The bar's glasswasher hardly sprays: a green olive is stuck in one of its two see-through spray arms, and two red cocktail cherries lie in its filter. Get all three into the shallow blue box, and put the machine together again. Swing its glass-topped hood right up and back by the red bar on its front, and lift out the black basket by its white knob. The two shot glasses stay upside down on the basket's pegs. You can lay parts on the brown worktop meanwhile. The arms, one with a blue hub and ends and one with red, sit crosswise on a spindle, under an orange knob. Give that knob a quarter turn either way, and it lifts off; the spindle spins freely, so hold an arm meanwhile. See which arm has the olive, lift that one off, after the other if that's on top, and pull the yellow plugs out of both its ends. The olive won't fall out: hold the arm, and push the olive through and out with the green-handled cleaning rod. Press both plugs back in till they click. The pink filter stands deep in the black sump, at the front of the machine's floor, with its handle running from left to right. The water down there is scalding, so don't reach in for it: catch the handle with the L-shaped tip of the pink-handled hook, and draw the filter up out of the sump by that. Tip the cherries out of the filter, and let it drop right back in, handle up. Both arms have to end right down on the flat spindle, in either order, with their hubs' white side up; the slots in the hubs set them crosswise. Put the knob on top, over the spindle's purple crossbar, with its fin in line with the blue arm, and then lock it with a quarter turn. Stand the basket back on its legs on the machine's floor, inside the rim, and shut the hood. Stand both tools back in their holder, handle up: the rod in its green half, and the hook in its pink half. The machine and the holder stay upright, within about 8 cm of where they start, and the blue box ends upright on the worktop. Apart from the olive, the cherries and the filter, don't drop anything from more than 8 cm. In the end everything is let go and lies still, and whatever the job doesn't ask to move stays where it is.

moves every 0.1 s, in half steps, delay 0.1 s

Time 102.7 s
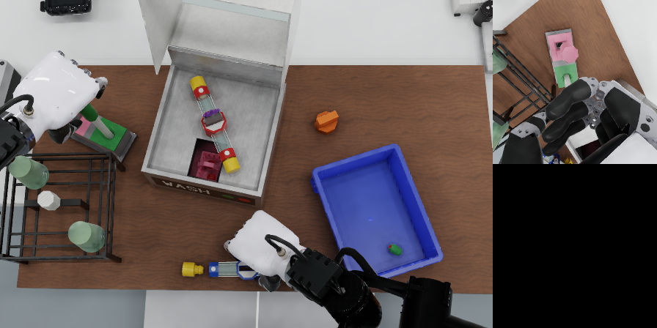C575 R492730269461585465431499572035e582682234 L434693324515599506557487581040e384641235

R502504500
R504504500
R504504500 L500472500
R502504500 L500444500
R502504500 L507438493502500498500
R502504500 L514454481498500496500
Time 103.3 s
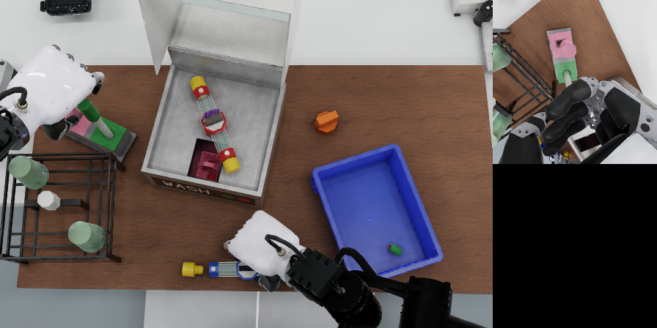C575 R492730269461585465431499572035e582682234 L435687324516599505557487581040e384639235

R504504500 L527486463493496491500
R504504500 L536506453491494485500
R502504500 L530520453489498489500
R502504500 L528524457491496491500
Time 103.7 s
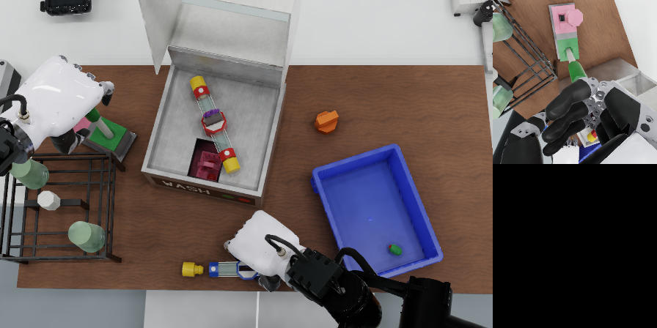C575 R492730269461585465431499572035e582682234 L441684316523597501554486583040e383639232

R502504500 L534528453491494487500
R502504498 L543534444488496483500
R504504498 L525522466491498491500
R504504500 L525524468491496493500
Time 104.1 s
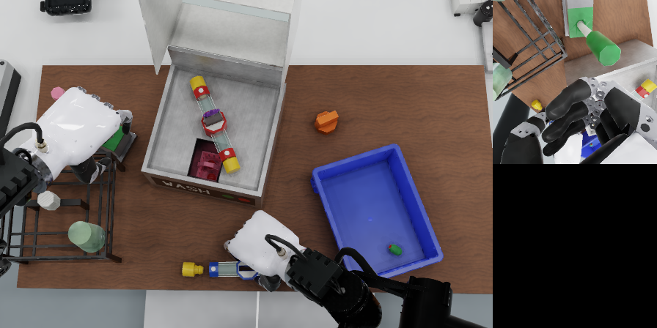C575 R492730269461585465431499572035e582682234 L447690308532595496550487586041e382642229

R502504500 L535530459491494489500
R502504500 L543538446489496485500
R502504500 L527524465491496491500
R502504500 L525526466491496493500
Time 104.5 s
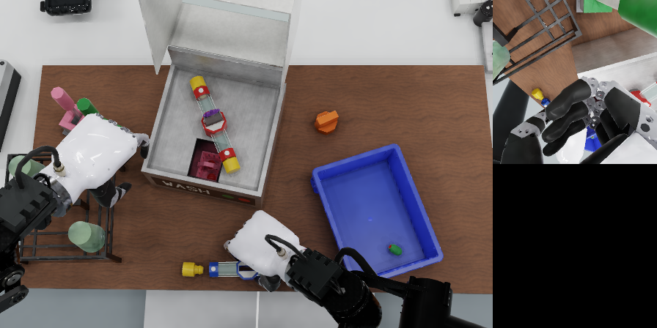C575 R492730269461585465431499572035e582682234 L453695300538592492545489588041e383646226

R504504500 L532534457491494491500
R504504500 L539542446489492489500
R502504500 L525524466493496493500
R502504500 L525524466493494493500
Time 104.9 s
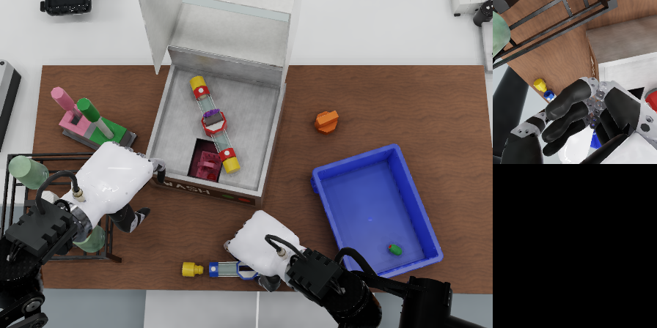C575 R492730269461585465431499572035e582682234 L459702292544589488541492591041e385651223

R502504500 L529536459493490493500
R504504500 L535544447491490491500
R502504500 L523526468493494495500
R502504500 L517528466493492495500
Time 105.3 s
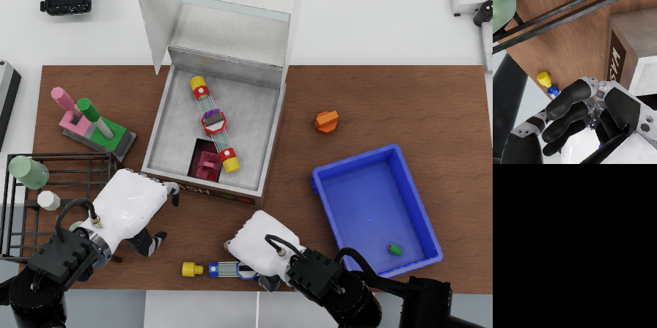C575 R492730269461585465431499572035e582682234 L464708285548587487535494594041e388657219

R504504500 L516540458494486497500e526542452
R504504500 L520546448492484495500e531548441
R502504500 L519530460493490495500
R502504500 L509524469496492496500
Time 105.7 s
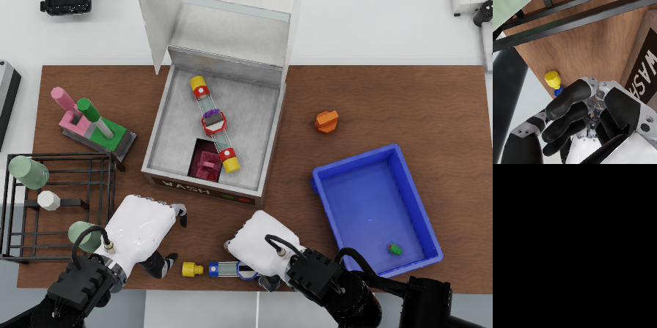C575 R492730269461585465431499572035e582682234 L467716278551586489527497596041e392663212

R502504500 L502524476498490498500
R502504500 L500528474496490498500e526524450
R502504500 L500522480496492498500e530524449
R502504500 L506522473494492497500
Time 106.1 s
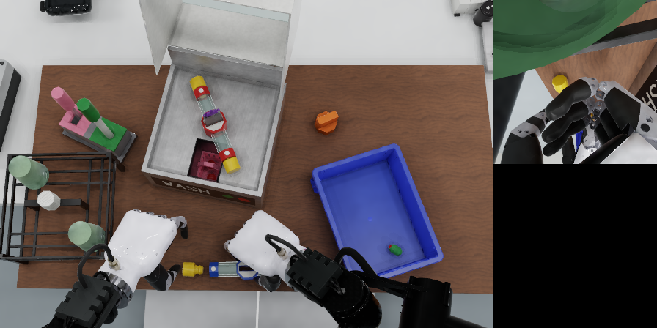C575 R492730269461585465431499572035e582682234 L467720274552585491521497598041e395666205

R502504498 L503514484498494498500
R502504498 L499510490
R502504500 L497508494498498500500e516508478
R502504500 L497508494498496500500e518510474
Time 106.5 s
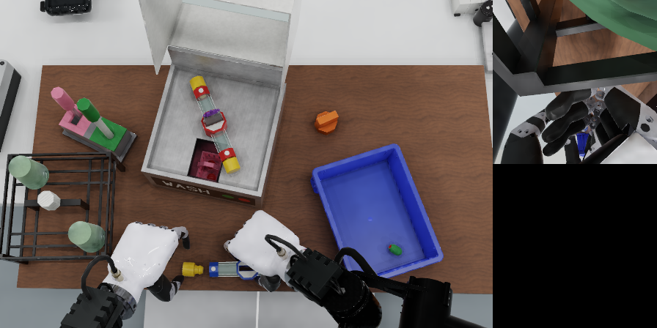C575 R492730269461585465431499572035e582682234 L467723271552585492517499598041e397668201

R502504500 L503510488
R502504500 L499510492
R502504498 L497510492500496500500
R502504500 L499506494e513506485
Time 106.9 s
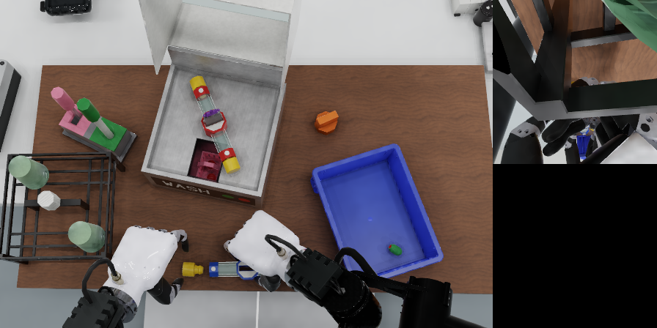C575 R492730269461585465431499572035e582682234 L467724270553585492515499599041e399669197

R502504500 L500504496
R502504498
R502504500
R502504500
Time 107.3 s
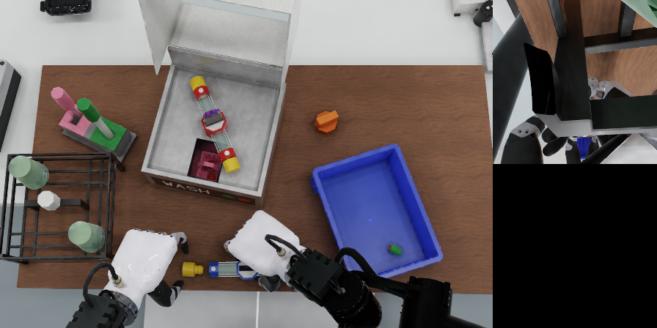C575 R492730269461585465431499572035e582682234 L467725269553585493514499599041e401670196

R502504498
R502504498
R502504500
R502504500
R504504500 L504510500
R504504500 L506518499
R504502500 L506518499
R504502500 L504512502
R504502500 L504508502
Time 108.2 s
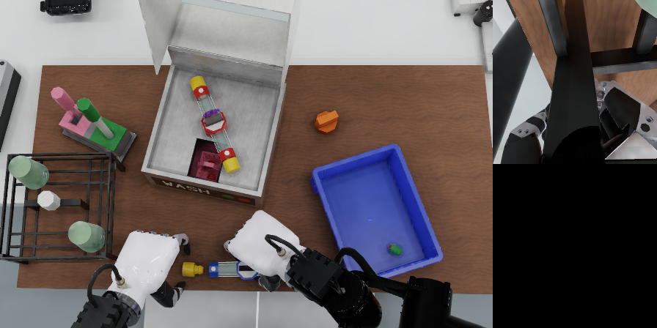C575 R492730269461585465431499572035e582682234 L467728269553585493514500599041e402670195

R504502500 L504508500
R504502500 L504508500
L504508500
L504508502
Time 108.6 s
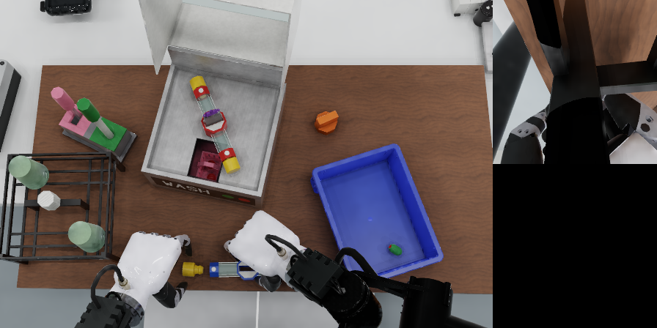C575 R492730269462585464431499572035e582682234 L468730269553585493514500599041e402671195

L504508502
L502504502500502500460
L502500502500502500460
L500498502500500502484
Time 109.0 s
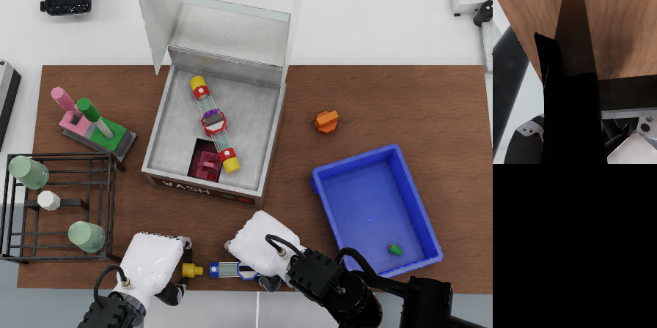C575 R492730269462585464431499572035e582682234 L468732269553584493514500599020e403671196

L500498500500500502484
L502498502500500500484
hold
hold
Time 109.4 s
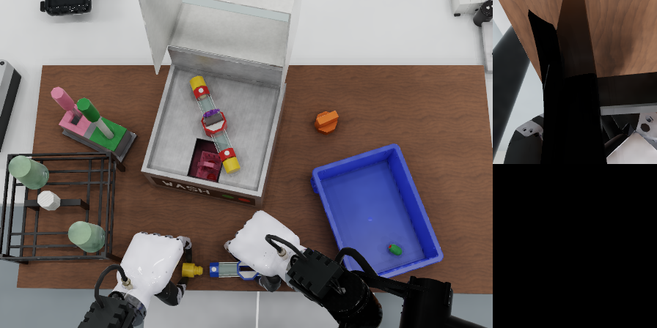C575 R492730269462585464431499572036e582682234 L468732269552585492514500599020e403671196

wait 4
L504498500501500494490
L508496499501498486490
L504500496499498488490
L499502494
L498502496
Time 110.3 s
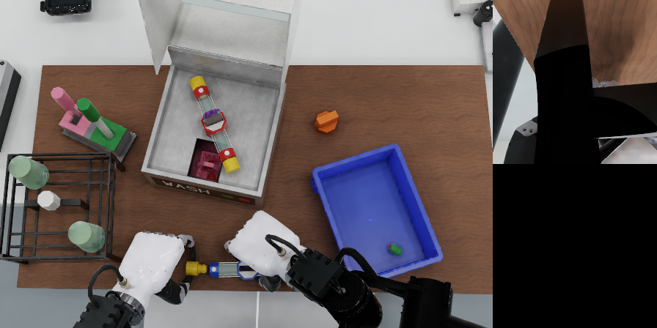C575 R492730269462585464431499572036e582682234 L470731269559581493513498599020e403671195

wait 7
L508500499
L516500499500498500490
L516500499
L518498500
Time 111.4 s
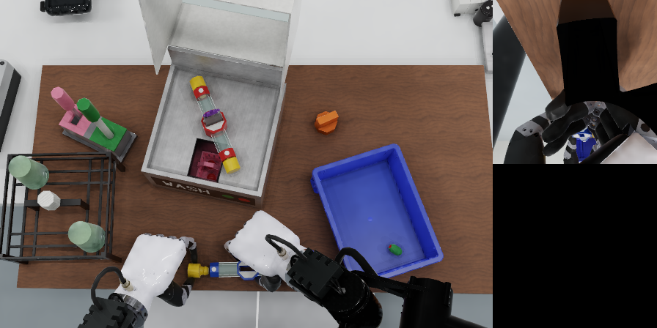C575 R492730269462585464431499572036e582682234 L471731269559581494512499599020e404672195

L518500500
L518498502
L518498500
L518498500
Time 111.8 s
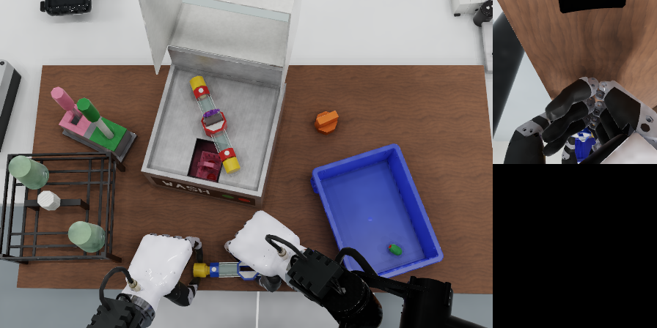C575 R492730269462585464431499572036e582682234 L473731269558581494512499599020e405673195

L518498500
L518498500
L516498499
L520496498
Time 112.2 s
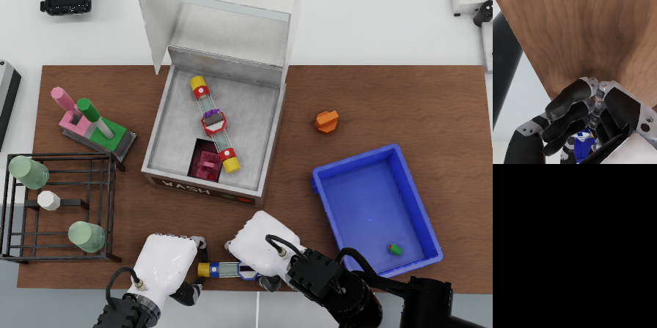C575 R492730269462585464431499572036e582682234 L475731269558581494511499599020e407674195

L518496498
L516496499e499502510
L516496497
L500500500500500500490
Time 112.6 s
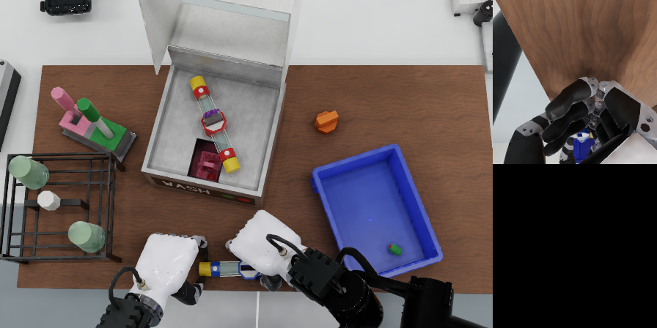C575 R493730269462585465431499572036e582682234 L475731269557582495511499599020e407675196

hold
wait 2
L502500500500500500529
L502500500500500500529
L502500500500500500519
